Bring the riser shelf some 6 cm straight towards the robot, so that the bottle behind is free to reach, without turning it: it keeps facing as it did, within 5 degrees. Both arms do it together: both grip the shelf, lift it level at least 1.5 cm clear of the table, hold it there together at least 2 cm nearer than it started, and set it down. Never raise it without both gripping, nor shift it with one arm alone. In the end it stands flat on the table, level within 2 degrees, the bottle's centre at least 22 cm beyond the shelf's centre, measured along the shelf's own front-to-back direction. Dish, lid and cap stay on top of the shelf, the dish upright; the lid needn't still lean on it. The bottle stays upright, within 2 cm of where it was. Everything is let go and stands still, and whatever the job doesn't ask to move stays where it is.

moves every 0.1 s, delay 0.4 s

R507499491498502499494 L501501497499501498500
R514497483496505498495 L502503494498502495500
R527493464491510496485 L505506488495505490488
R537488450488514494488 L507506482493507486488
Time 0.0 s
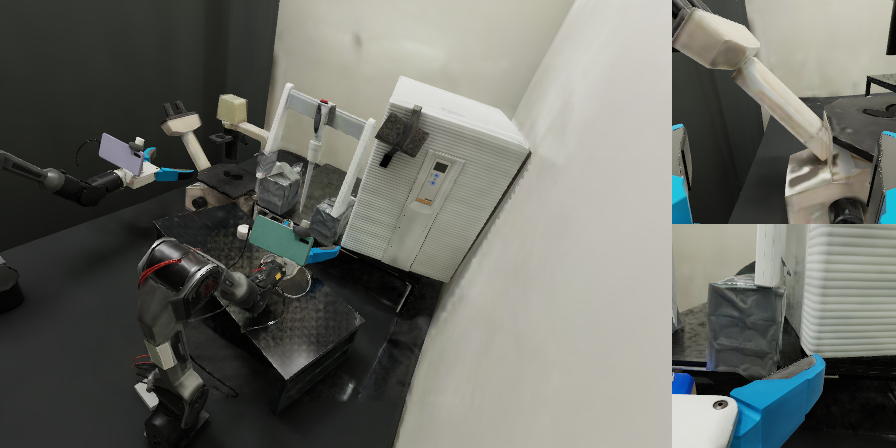C534 R517650448540505592592503460147 L392652514537501593593506463148

R543487436485517493480 L508502478492508483484
R544489428484519493486 L509499476492508481490
R541490424483520494480 L509498475491508481485
R538490423482519495486 L510500475490509480490
R534489420482520496480 L510500475490509481486
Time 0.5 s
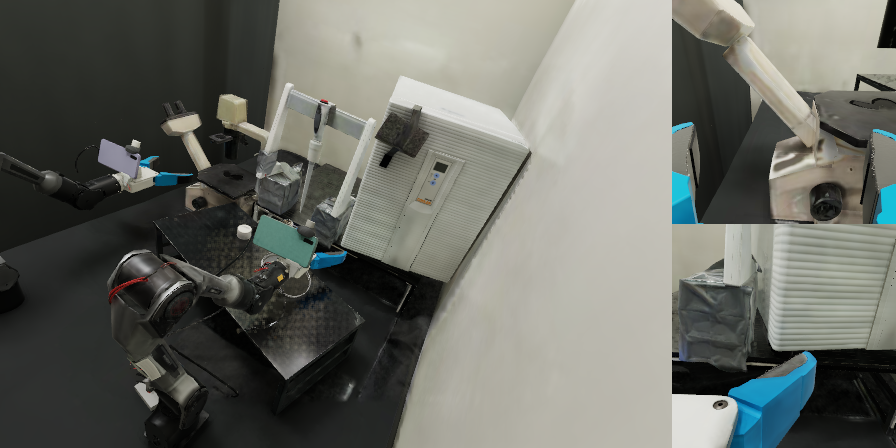C534 R526648437550512586587496450128 L394657510541505591591494459134

R532489417482520497486 L511500475490509481490
R525493416480519498480 L512500476489508481485
R520496415479519499486 L513499477488508481490
R513502413477518501479 L514498478488509481485
R508506411475517503485 L515498479487509481490
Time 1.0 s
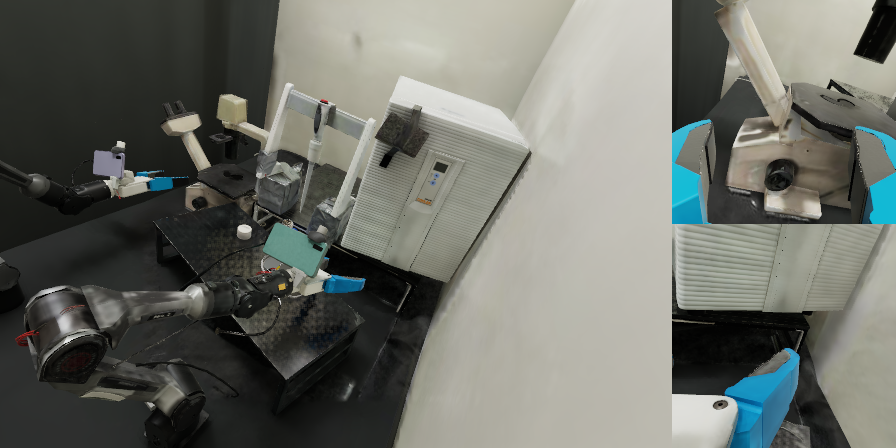C534 R541647406571527565570478432095 L397661501551508586582465454111

R501512412473516506488 L517499480487509482491
R495517413473514508495 L518499482486509482495
R486522418474513511500 L519500485485510482500
R481525420474511513500 L521502486484511483500
R471529425477510517500 L522504489483511484500
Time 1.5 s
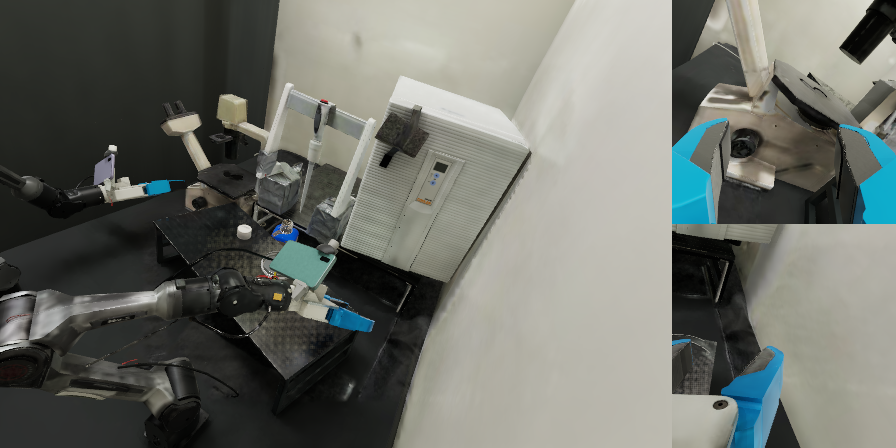C534 R548649372583545534553458427064 L402664493561510578566438457088

R465530425477509519500 L523502491483511484500
R454536437483508521500 L525500493483511485500
R448541448488507523500 L526499493483512485500
R441549467496506524500 L526499495483513486500
R436556484503505525500 L526499495483514487500
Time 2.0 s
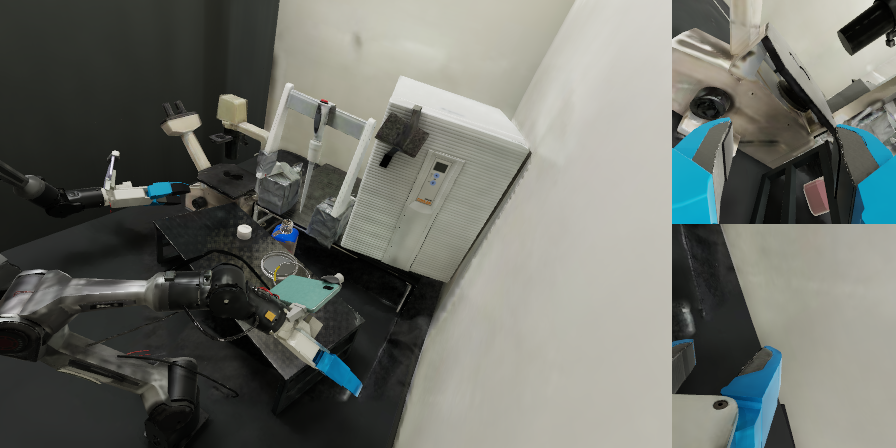C534 R541661340574567501551444435061 L409666487572512568545417466085

R437560508511506524500 L526500496483514488500
R441558525517506522500 L526500496483515489500
R453549536521508517500 L523499497485515491500
R463541540522509513500 L520498497487515493500
R476528535518507508500 L514497497491511495500
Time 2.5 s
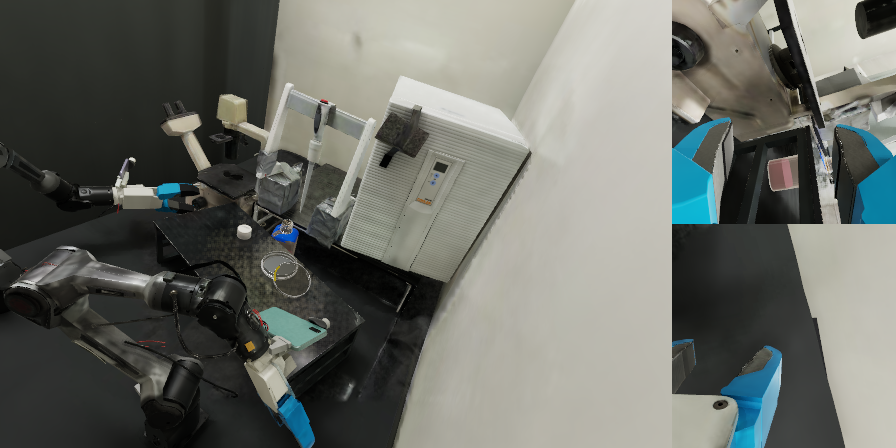C534 R520680323549586487561456434061 L419668486584512552525405482085

R484518527514506505500 L509497497494508496500
R492508516508503502500 L505497497496505497500
R495503509504501501500 L502497499498503498500
R496501505 L501496500
R496501503 L500496500
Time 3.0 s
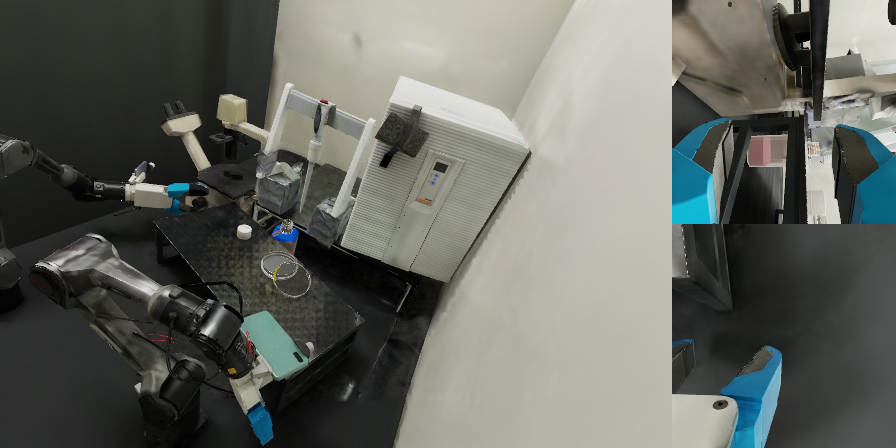C534 R504697335530595507558487419061 L427669485593512535514401496085

R496501503 L500496500
R496501503 L500497500
R497500503
R498500502
hold
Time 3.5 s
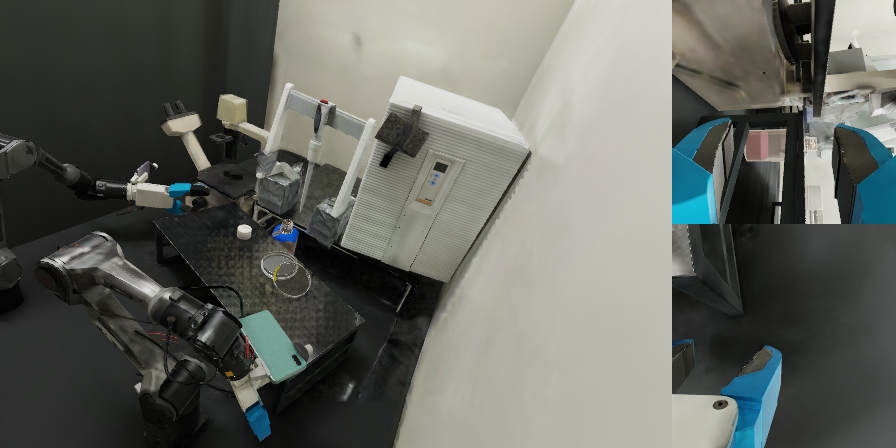C534 R503698337529595510556492418061 L428669485594511532513401497085

hold
hold
hold
R504501502 L506500497
R509502504501501499500 L511500494500502500500
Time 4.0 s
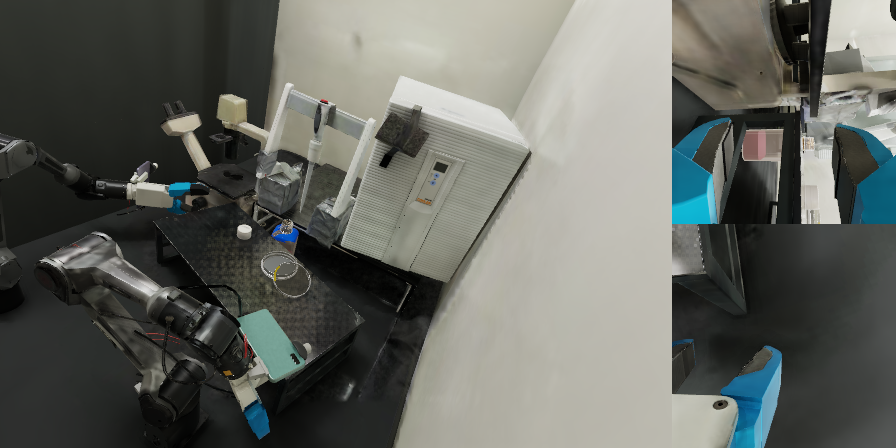C534 R503698338529595511556492418061 L428668485594511531512401498085

R516504507 L521500489499503499500
R522506509502503498500 L527500487498504499500
R525507510502503498500 L530501486498504499500
R525507509502503498500 L530502488499504499500
R522506507502502498500 L524503492499503499500
R518505505 L519503495
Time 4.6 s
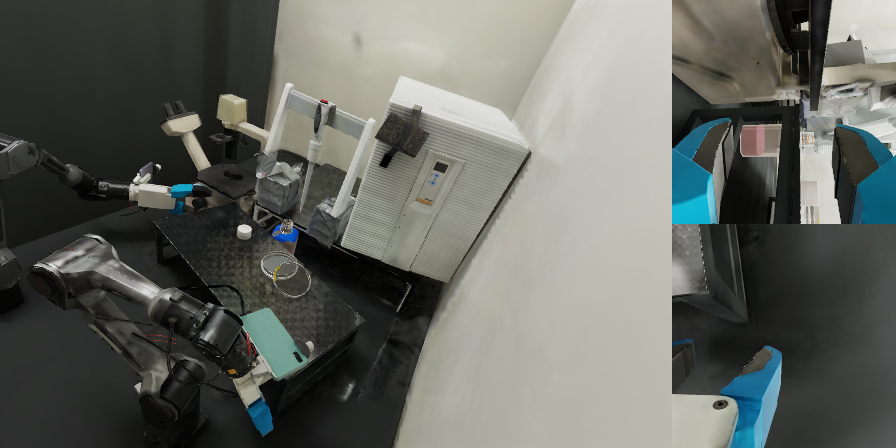C534 R505699340530595512557492418061 L432668482595510528511401498085

R512504504 L512502499
R509503504 L508501501500499500500
R506503502 L505501502
R504502501500502500500 L503501503
R503502500500502500460 L502501503500499501460
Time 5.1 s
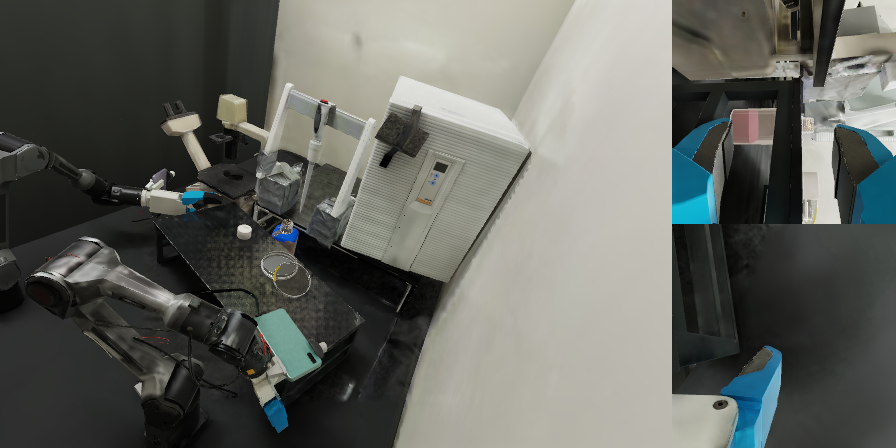C534 R513701344533593514555493417061 L442669476597509521510400499085

R503502499500501500460 L502501503500499501460
R503502497499500500460 L501502503500499501460
R502502497499500500473 L501503502500499501460
R502501499500500500485 L501502502500499500462
R502501499500500500485 L501504502500499501477
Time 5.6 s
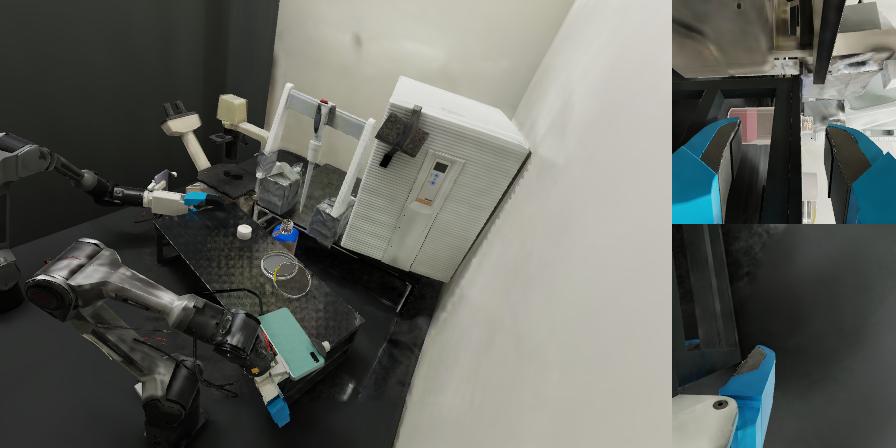C534 R514701345533593515554494416036 L443669476597509521509400499061

R502501499500500500485 L500504501501499502477
R502501499 L500504501501499502477
R502501499 L500504501
R501501499 L500504501
R501501499 L500504501
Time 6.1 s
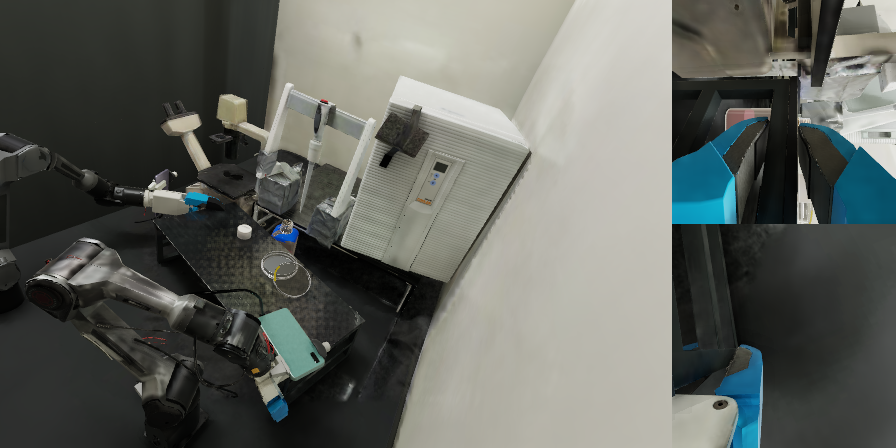C534 R514701345533593515554494416016 L443668476597508521508400500024

L499504501
L499504501
L499503501
L499503501
L499503501
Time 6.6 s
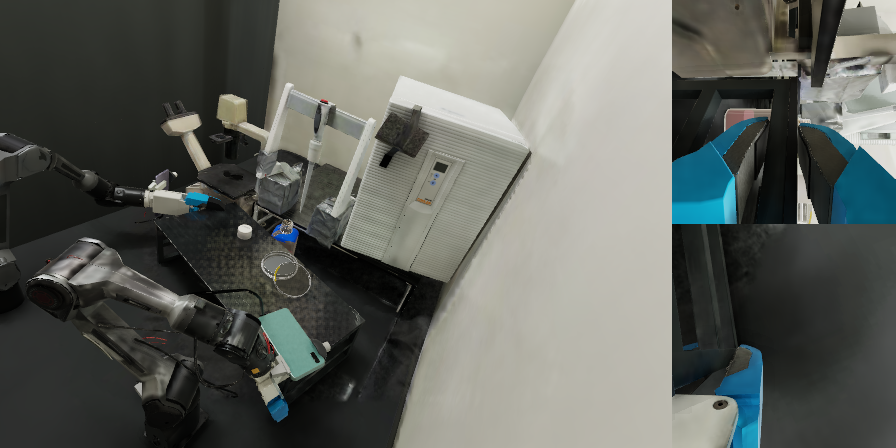C534 R514701345533593515554494416016 L444668476597508522508400501023

L499503501
L499503501
R501499499 L499500501
R501496499 L499497501
R501491499 L499491501
R500487499 L499486501
R500482498 L499480501
R499479498 L499474500503501499490
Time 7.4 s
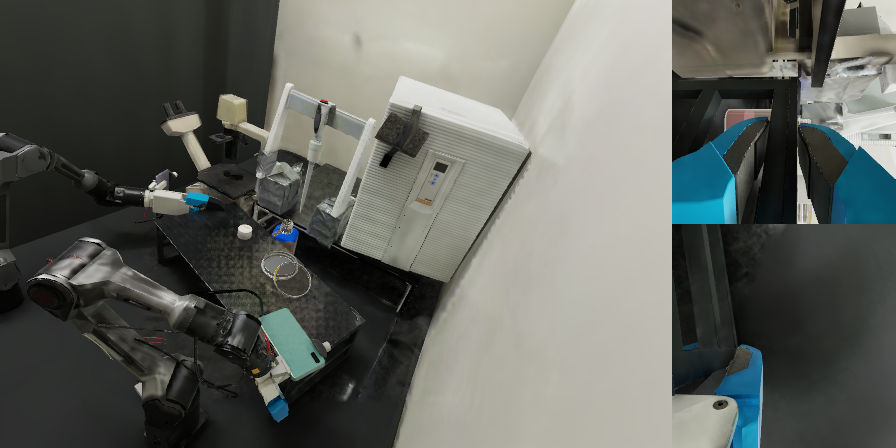C534 R514701345533593515554494416016 L444668476597509522508400501023

R498478496 L497472497503501498490
R498478495 L496469495504501497490
R498479491501502497490 L494468491505501496490
R498480489501502496490 L492468487506502496490
R499481490501502496490 L492468486506502495490
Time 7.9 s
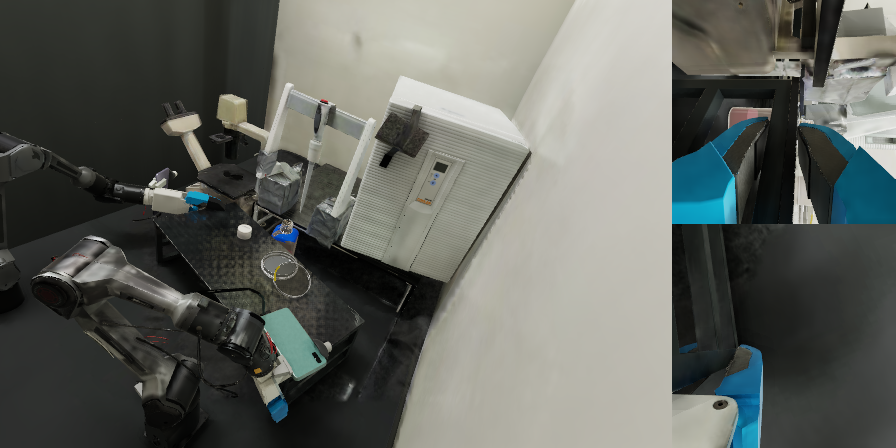C534 R513700344530594514555495417016 L443668476597513523512401504023

R501482492501501495490 L493468486506502494490
R504483495501501495490 L494468488507502494490
R505484498501501495490 L496467491507502494490
R508484501502502495490 L498467494507502493490
R509484503502502495490 L499467496507503493490
